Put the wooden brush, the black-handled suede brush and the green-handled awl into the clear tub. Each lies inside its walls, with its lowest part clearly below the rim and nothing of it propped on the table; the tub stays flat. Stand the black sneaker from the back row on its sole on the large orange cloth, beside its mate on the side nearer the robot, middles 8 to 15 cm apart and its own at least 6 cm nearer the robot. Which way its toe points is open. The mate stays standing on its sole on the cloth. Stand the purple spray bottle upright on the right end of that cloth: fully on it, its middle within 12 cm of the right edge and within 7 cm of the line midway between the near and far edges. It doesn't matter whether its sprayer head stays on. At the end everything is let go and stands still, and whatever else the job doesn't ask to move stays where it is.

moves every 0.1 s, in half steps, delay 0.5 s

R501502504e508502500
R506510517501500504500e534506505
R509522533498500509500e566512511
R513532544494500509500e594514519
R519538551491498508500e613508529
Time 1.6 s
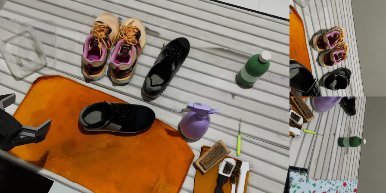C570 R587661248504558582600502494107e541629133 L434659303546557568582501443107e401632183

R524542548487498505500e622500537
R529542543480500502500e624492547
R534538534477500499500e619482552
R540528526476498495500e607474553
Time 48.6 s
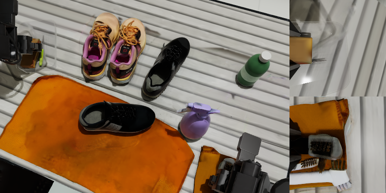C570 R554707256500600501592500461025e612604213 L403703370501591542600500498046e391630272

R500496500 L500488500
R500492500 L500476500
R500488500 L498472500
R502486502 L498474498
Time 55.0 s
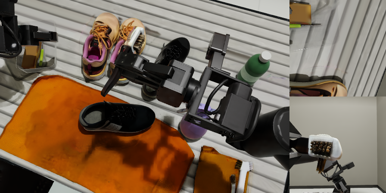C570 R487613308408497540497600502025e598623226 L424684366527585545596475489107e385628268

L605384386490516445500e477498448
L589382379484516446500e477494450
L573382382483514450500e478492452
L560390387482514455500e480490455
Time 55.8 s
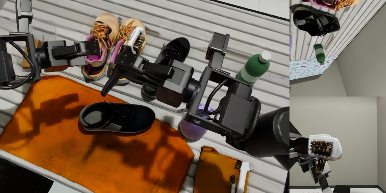C570 R487613308408497540497600502025e598623226 L475641328589536527542412479107e377629250

L511456455488506484500e492490481
L505476474492502491500e496494489
L502492489e497496495
hold
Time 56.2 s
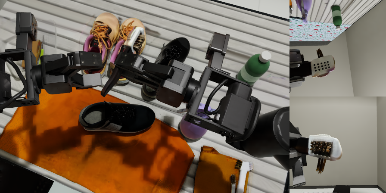C570 R487613308408497540497600502025e598623226 L484620307598512515513401491107e374627242

hold
hold
hold
L500498500500500498460
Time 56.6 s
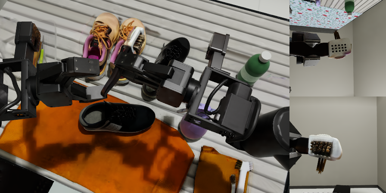C570 R487613308408497540497600502025e598623226 L486613300599503511503400499107e372625239

L500498500500500498460
L500500500500500500460
L500500500500500500460
L500500500500500500460
L500500500500500500460
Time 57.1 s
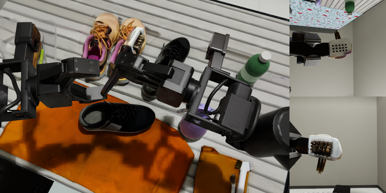C570 R487613308408497540497600502025e598623226 L486612299599503512503400499103e372625239

L500500500500500500462
L500498498502500500475
L500498498502500500475
L502498500500500500475
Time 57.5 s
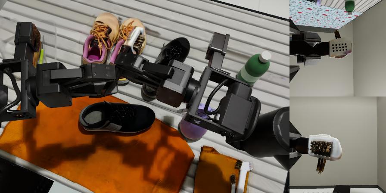C570 R487613308408497540497600502025e598623226 L486612299599503512503400499046e372625239

hold
hold
hold
hold
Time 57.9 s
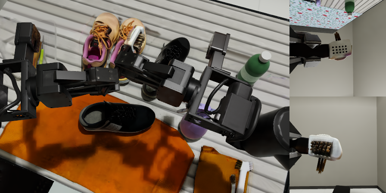C570 R487612308408497540497600502025e598623226 L486613299599503512503400499026e372625238

R500502500498500500540
R500502500498500500540
R500500500500500500540
R502494502502500502540 L498504502
R503494503500500502529 L498504502
R503496503500500500517 L498504502
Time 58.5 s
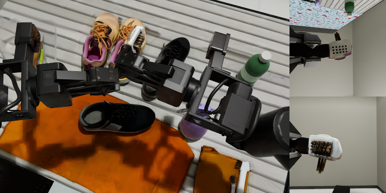C570 R487612308408497540497600502028e598623226 L486613299599503512504400499026e372625239

R500496500500500500505 L498504502
L498504502
hold
hold
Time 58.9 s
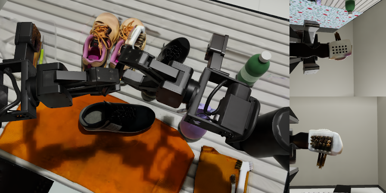C570 R487613308408497540497600501081e597623226 L487612299599503511503400499026e372625239

hold
hold
hold
hold
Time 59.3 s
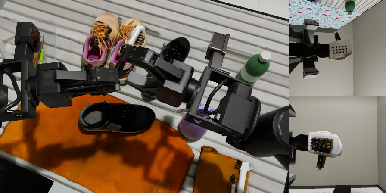C570 R487613308408497540497600501092e598623226 L486612299599503512503400499026e372625239

L497508505503500503490e502502502
L490534522509498514490e506508509
L480564551516494529490e514516516
L466592579521488543490e519524524
L446612603524484554490e525528531
L424628622521480563490e531530540
L398632638519476570490e535528548
L376628641516472574490e538526553
L359614634512472575490e538522555
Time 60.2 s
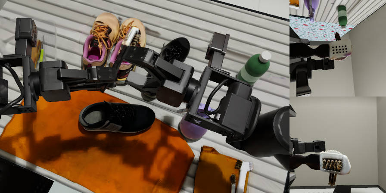C570 R487613308408497540497600501092e598623226 L483624306597519516521403491026e374627241

L351594617505472573490e539516557
L353572599502472567490e538510555
L369550577500476559490e535506550
L389534556498480549490e530502545
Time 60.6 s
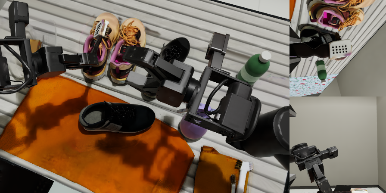C570 R487613308408497540497600501092e598623226 L463653332571561535568429485026e380632249

L420518537497486535490e522498534
L455506520498492521490e515498521
L488498509500496508490e506500511
L503498503
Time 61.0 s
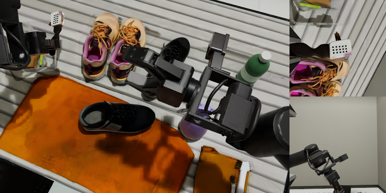C570 R487613308408497540497600501092e598623226 L431673354521586547597476501026e387635260

L505500503
L504498501
L504498501
L504498501
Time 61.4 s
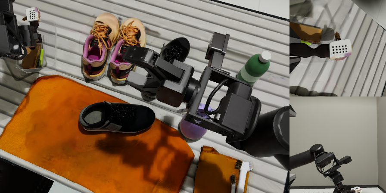C570 R487613308408497540497600501092e598623226 L415677361495588547599500510026e391636265

L504498501
L502498502
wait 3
R498502502502500500500e500498502
R498506502507500494500e501494506
R497516503514500489500e504486509
R495522505519500484500e507476513
R497530507524500479500e510468516
R499534506530498475500e512460518
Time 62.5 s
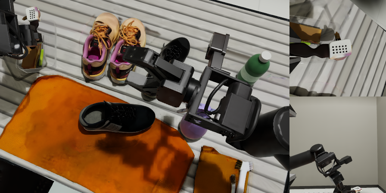C570 R487612308408497540497600501092e598623226 L416676361495588547599500511026e391636266

R503540505535496472500e512454520
R509544506540492467500e514448519
R517548505542490465500e514442517
R527550502543488462500e515438515
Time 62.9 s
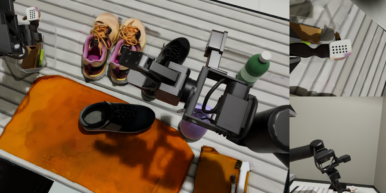C570 R486616309408501539508598516092e599618229 L416676361495588547599500511026e391636266

R536556498544484458500e515434511
R549556498544480456500e514432507
R560558495542478456500e513432503
R573560495540476455500e512432498
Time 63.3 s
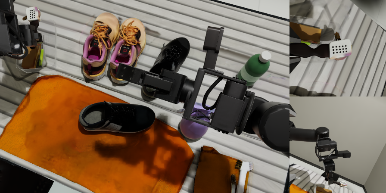C570 R487623310407509537524588540092e601610232 L416676361495588547599500511026e391636266

R586562492535474452500e511432494
R596556492531474453500e510434490
R606552490525474454500e509438486
R612548489521474455500e509442484
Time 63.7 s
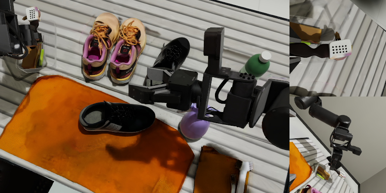C570 R494634309408525529538560570092e604597234 L416676361495588547599500511026e391636266

R614540490517476455500e506446480
R612534487512480459500e506452480
R606526488509484463500e506460478
R596520488506486470500e504466481
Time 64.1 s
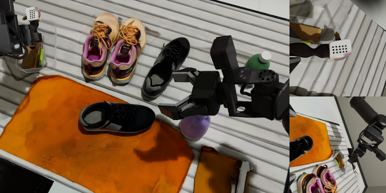C570 R511646306415549520536526590092e606584233 L416676361495588547599500511026e391636266

R580514489505490474500e503472485
R561510491502492481500e501480487
R536506495500496490500e500490492
R516504501e501496496
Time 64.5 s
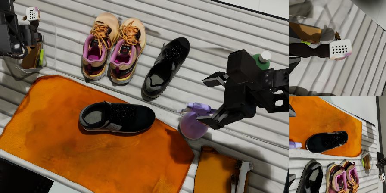C570 R533655303431571512523506597092e607574229 L416676361495588547599500511026e391636266

R508502500
R506502499
R506502499
R506502499
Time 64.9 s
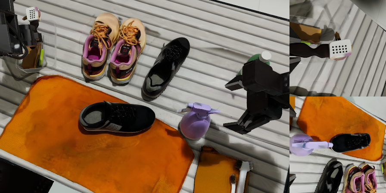C570 R547657300442581509516500599092e608569226 L416676361495588547599500511026e391636266

R504502499
hold
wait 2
R496508501500500500486 L500512500
R490514500500500500486 L500524500
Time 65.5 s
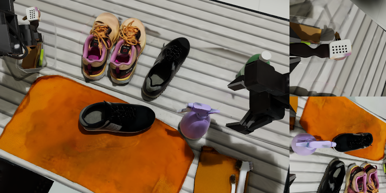C570 R548657300443582509516500599092e608568226 L416676361495588547599500511026e391636266

R484520499500498500489 L502534498
R481520498 L501536496
R482520500 L499534496
R482518500 L499534496
R484516499 L499532496
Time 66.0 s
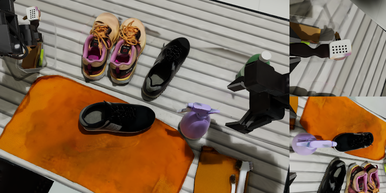C570 R548658301443582510517500599085e608569226 L416677361495588547599500510026e391636266

R484516501500500500485 L499532496
R482518502500500500485 L499534496
R484520501500500500490 L499534496
R486518501 L499532494
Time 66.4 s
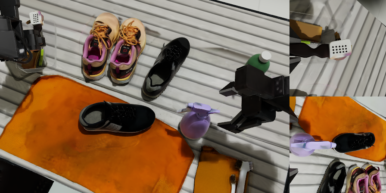C570 R545662300443582509516500599078e607570229 L416683362495588547599500510026e392637264

R486516501 L499528496
R486514503 L499528496
R486512503 L499524496
R488510501 L499522496
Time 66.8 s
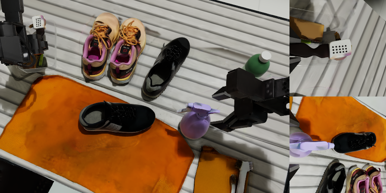C570 R542666301443582510516500599065e606572231 L416689362495588547599500510026e392638263

R488510501 L499522496
R492506502 L499516496
R492504502500500502492 L499514496
R492504502500500502492 L500514498
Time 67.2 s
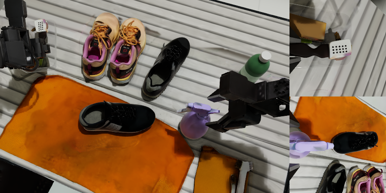C570 R540669301444582510516500599064e605573233 L416694362495588547599500510026e392639263

R492506500498500500495 L499516496
R492504502 L499514496
R492504502 L499514496
R494504501 L499514496
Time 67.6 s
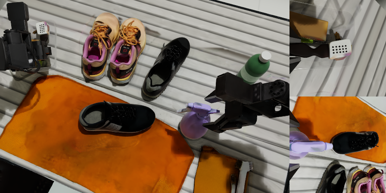C570 R539671301444582510516500599062e604574235 L416696361495588547599500510026e393639262

R494504501 L499514496
R495504503 L499514496
R492506502 L499514496
R492506502 L499516496
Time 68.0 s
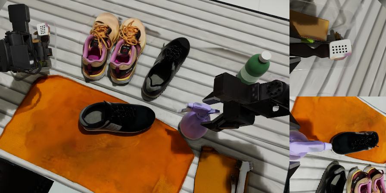C570 R538672301444582509516500599057e604575235 L416698361495588547599500510026e393639262

R492504502 L499516496
R492504502 L499514496
R492504502 L500514498
R494502501 L500512498
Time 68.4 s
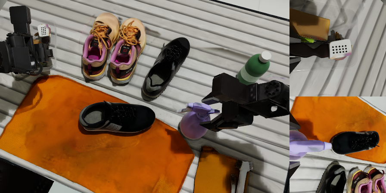C570 R538673301444582509516500599057e603575236 L416700361495588547599500510026e393640262

R496500501 L500506498
R496500501
R496500501
hold
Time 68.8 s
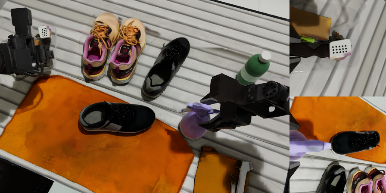C570 R537674301444582509516500599057e603576237 L416702361495588547599500510026e393640262

hold
hold
hold
R498500500500500502460 L500502498500500500514
R500500500500500502460 L500502498500500500510
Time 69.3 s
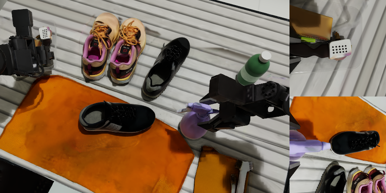C570 R537674301444582509516500599057e603576237 L416703361495588547599500510026e394640262

R502500500500500500460 L500500500500500500508
R502500500500500500471
R502500500500500500471
R502500500500500500471
R500496500 L500488500
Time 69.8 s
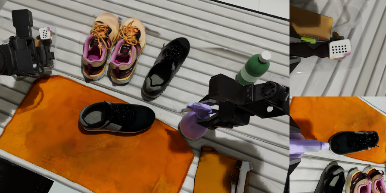C570 R536674301443582509516500599037e603576237 L416703361495588547599500511031e394640262

R500492500 L500476500
R500490500 L500472502
R498488502 L498476502
R498490502 L500476502
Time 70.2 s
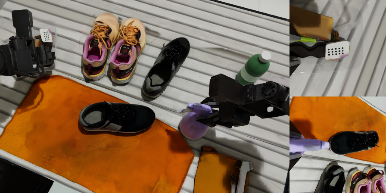C570 R536674301443581509516500599030e603576237 L416703361495588547599500511035e393640262

R497490503 L500478502
R497490503 L500480502
R497490503 L498482502
R497490503 L498484502
